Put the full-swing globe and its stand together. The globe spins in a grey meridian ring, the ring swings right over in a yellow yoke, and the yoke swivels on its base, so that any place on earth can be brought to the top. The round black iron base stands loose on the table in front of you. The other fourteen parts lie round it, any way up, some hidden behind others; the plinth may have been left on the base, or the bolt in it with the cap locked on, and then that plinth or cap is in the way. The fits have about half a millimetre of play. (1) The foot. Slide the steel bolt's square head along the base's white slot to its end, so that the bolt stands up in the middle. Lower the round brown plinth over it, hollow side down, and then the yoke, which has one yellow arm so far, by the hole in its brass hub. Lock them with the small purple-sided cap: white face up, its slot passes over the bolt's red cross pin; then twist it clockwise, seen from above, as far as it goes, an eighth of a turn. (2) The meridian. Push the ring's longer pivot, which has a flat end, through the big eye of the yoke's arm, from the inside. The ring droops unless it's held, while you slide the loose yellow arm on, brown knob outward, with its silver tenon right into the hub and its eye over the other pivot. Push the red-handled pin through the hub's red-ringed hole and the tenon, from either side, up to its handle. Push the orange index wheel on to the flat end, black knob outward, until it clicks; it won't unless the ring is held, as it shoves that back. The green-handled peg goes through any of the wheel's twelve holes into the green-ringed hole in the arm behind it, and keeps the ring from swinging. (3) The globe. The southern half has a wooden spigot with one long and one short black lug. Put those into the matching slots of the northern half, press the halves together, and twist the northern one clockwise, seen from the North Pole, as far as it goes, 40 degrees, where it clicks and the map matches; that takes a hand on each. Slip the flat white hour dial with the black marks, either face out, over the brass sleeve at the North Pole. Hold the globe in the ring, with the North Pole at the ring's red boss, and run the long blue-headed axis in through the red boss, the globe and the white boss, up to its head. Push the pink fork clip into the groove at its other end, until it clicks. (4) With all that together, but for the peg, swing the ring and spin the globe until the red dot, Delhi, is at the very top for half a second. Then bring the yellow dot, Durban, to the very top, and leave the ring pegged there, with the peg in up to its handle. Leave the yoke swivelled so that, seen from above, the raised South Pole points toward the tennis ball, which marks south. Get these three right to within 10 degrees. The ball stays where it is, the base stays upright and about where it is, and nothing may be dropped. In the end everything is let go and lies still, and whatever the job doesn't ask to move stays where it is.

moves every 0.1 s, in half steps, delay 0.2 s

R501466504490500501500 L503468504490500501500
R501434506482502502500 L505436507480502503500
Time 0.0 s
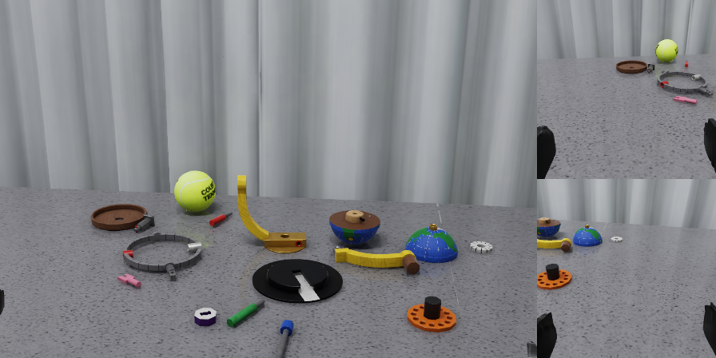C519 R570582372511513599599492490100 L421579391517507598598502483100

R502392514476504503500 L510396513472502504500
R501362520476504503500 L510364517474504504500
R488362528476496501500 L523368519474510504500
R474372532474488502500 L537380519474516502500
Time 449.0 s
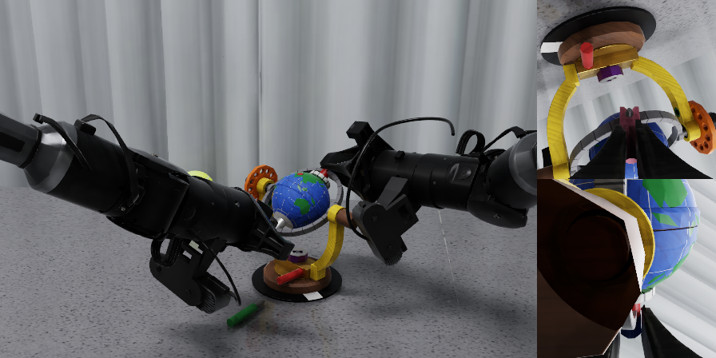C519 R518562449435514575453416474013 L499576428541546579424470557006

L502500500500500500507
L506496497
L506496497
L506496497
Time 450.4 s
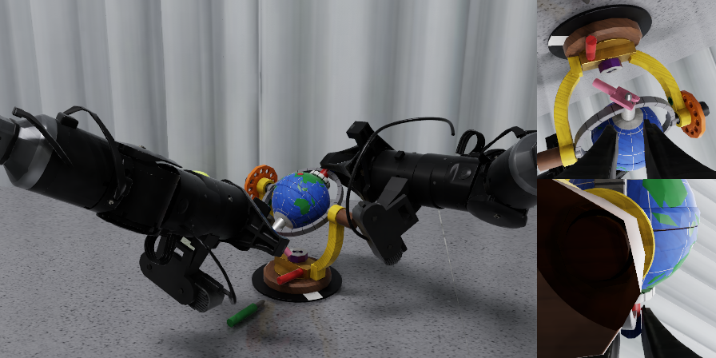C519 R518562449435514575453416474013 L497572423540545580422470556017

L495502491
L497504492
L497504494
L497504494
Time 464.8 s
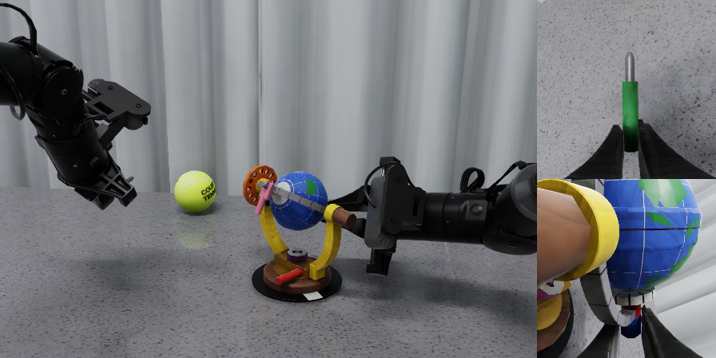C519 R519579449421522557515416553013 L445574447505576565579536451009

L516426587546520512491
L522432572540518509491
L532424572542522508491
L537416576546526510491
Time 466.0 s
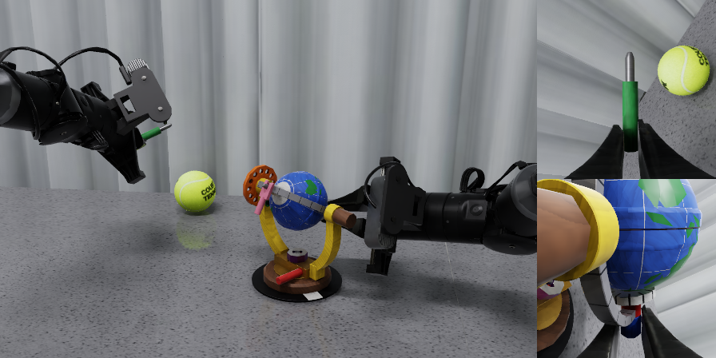C519 R519579449421522557515416553013 L452564478523540589545577454009

L562414524550538509491
L563412518547540504491
L570418507545544504491
L574424498543548504491
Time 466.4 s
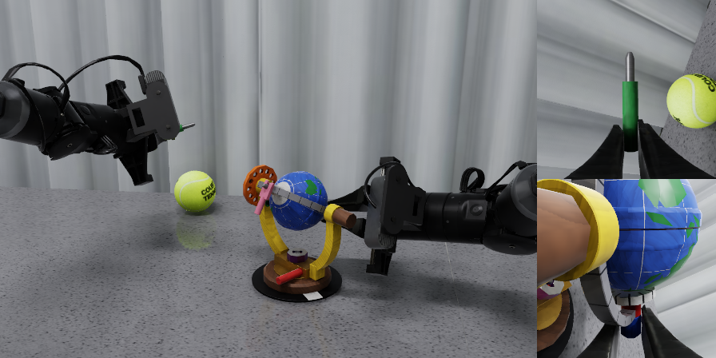C519 R519579449421522557515416553013 L459563484537529588526588459009

L575436486537550505491
L574442478533550504491
L569452470529550502491
L566458465524550501491
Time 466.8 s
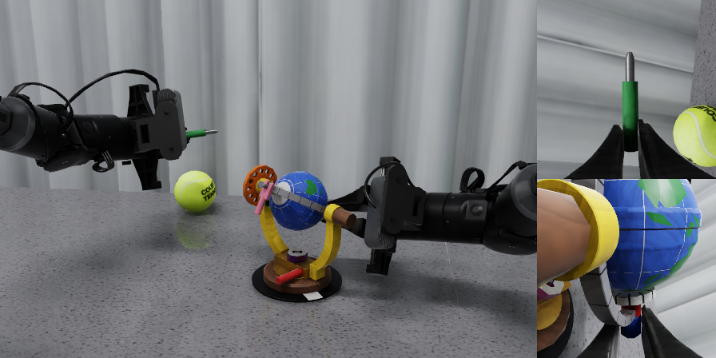C519 R519579449421522557515416553013 L468565486556522580508594468009

L561468457520550499491
L554474454516548500491
L546478453512546498491
L540478454510544497491
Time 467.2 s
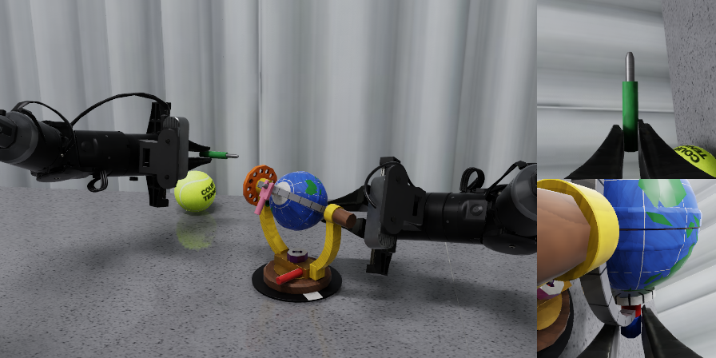C519 R519579449421522557515416553013 L476571481574523563491596475009

L531468461507534495491
L524460468507526491491
L519454475505520489491
L517452479504516487491
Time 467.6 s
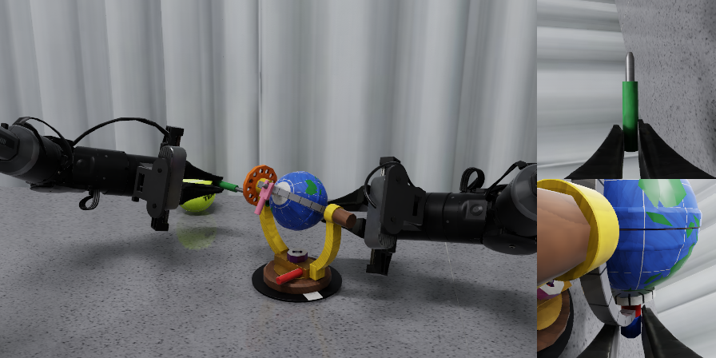C519 R519579449421522557515416553013 L481579474585529544479595479009

L516452484504514487491
L516450486504512487491
L515446490504508487491
L517438492504504485491
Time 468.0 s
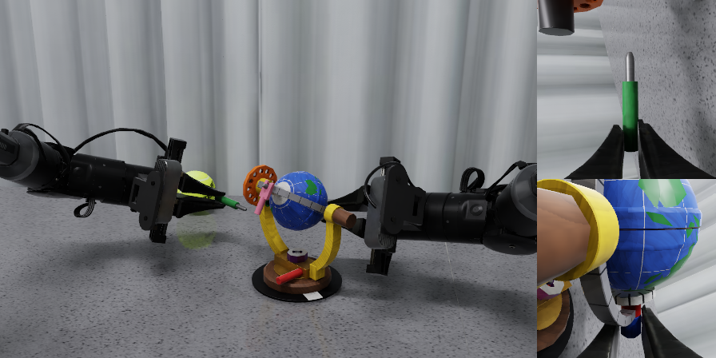C519 R519579449421522557515416553013 L482583469589532534474594480009

L519434493504502483491
L523432491503500481491
L523434491503498481491
L523432491504498483491
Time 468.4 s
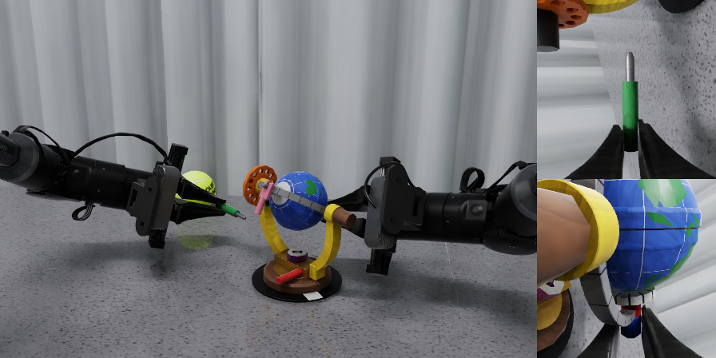C519 R519579449421522557515416553013 L482585467589533530471594481009

L524426495506498483491
L520422501507498481491
L519426503505496481491
L519426503505496481491
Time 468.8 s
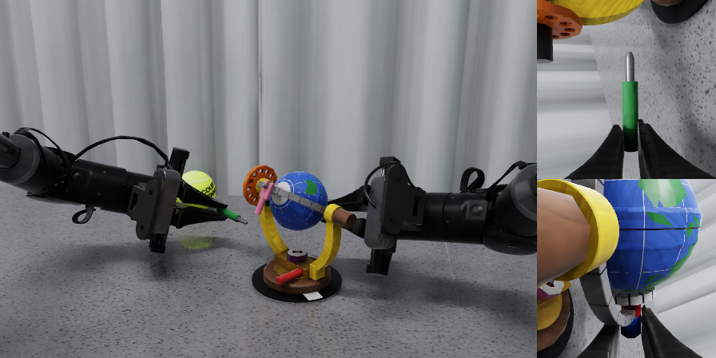C519 R519579449421522557515416553013 L483586465589534529471594480009

L517436504506498483491
L511454505502498488491
L505472503501498492491
L502486502
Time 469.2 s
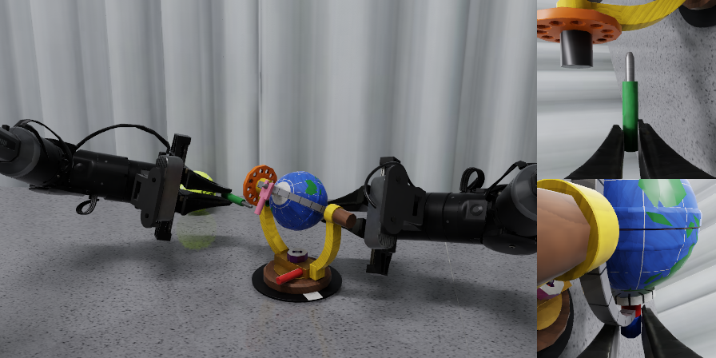C519 R519579449421522557515416553013 L485579466591529531476595482009

L502494502
L500498500
hold
hold
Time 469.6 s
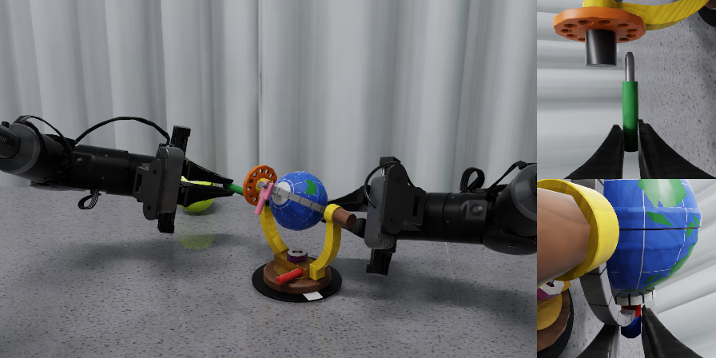C519 R519579449421522557515416553013 L485577466591526532479596482009

hold
L502502498
L503502495
L507502493
L507502491
L505506493
L501508496
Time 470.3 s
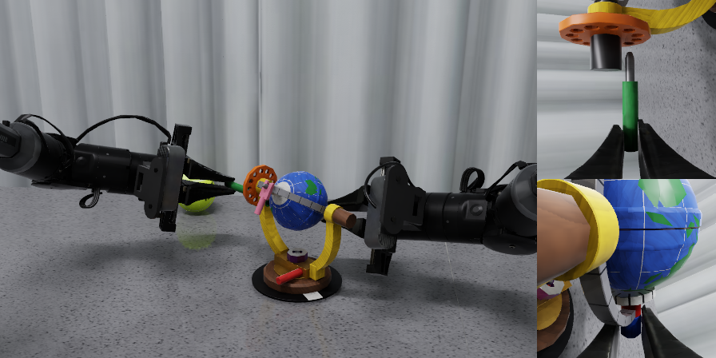C519 R519579449421522557515416553013 L486576466591526531479596482009

L500510498
L501510496
L501510496
L503510495
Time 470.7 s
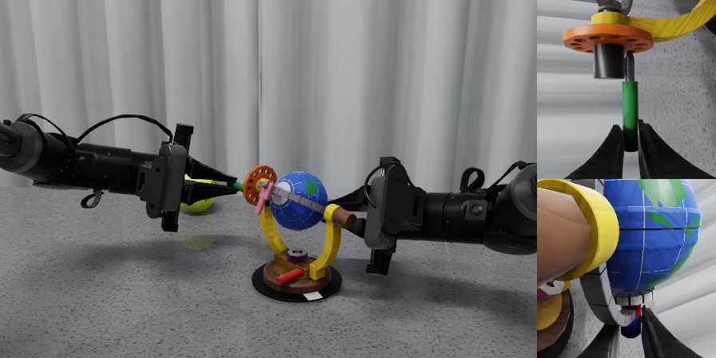C519 R519579449421522557515416553013 L487576465592526531479596482009

L503510495
L505510495
L503510495
L505510495
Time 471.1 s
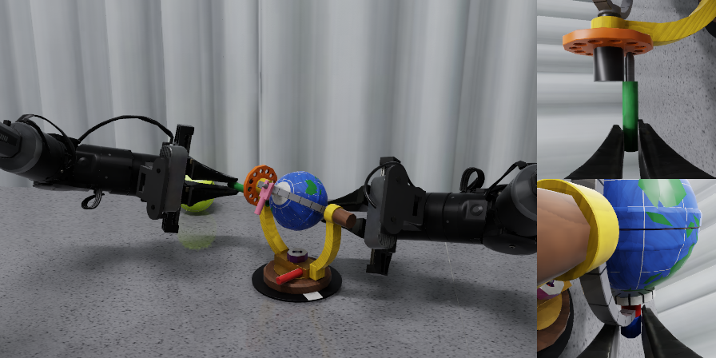C519 R519579449421522557515416553013 L487576464592525531479596482009

L505508495
L503510495
L503510495
L503510495
L503508495
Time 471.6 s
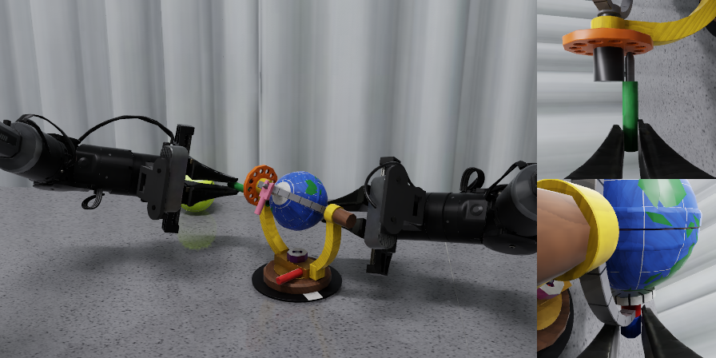C519 R519579449421522557515416553013 L487576464591526532479596482009

L502504498
L502504498
L502502498
hold
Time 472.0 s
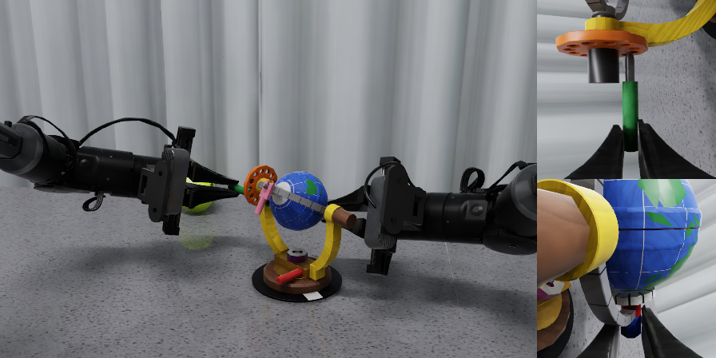C519 R519579449421522557515416553013 L487577464591526532479596482009

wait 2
L502502500500502500508
L500502502
L502502500500504498500
L500500500
L500498500
L500498502
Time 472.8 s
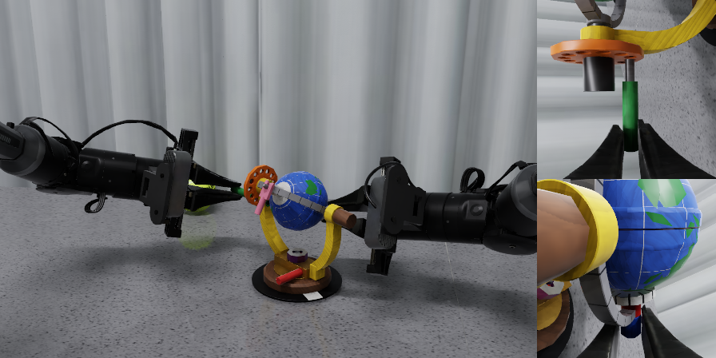C519 R519579449421522557515416553013 L488577463592526530478596482010

L500498500
L498498500
L496500503
L495498505
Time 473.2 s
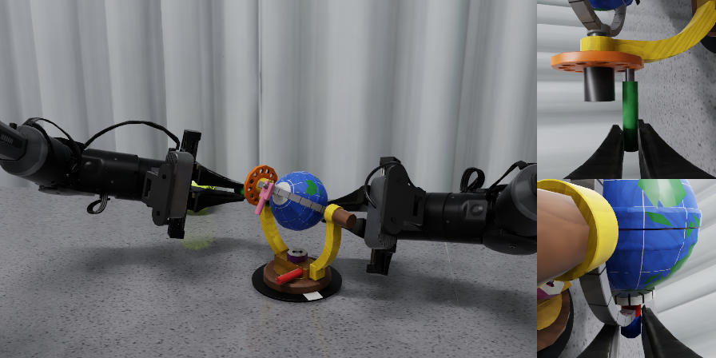C519 R519579449421522557515416553013 L489577462592526529478596482010

L493498505
L493498505
L493500505
L495498505
L495498505
L495498505
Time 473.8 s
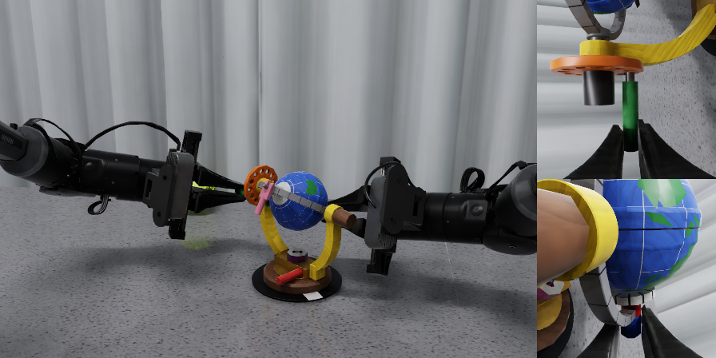C519 R519579449421522557515416553013 L489577462592526529479596482010

L495498505
L495500505
L497500505
hold
L500498500
L503498495
L505500493500496500500
L507500491
L507498493
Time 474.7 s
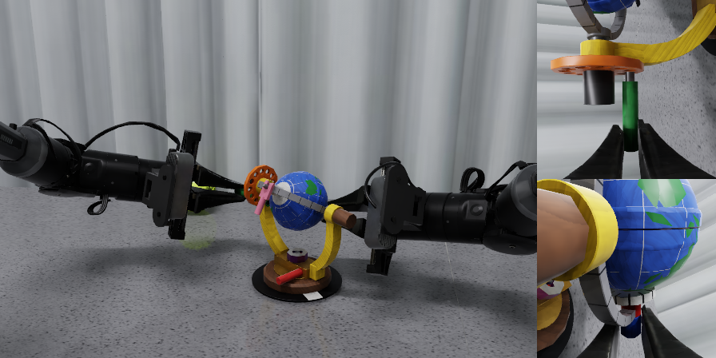C519 R519579449421522557515416553013 L489577462592526530479596482010

L507498495
L509500495
L507500495
L507500495
